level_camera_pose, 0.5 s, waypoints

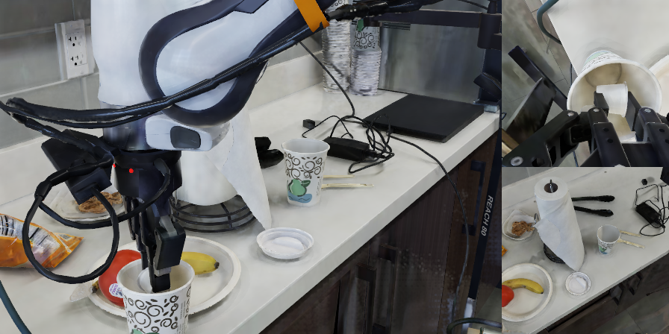R -111 383 632, 0 100 0, -48 0 88, 26. Camera 499, 0 36 93, 100 0 0
R472596408500600500452500588026

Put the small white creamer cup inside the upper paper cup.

R472604408501600500452500588000
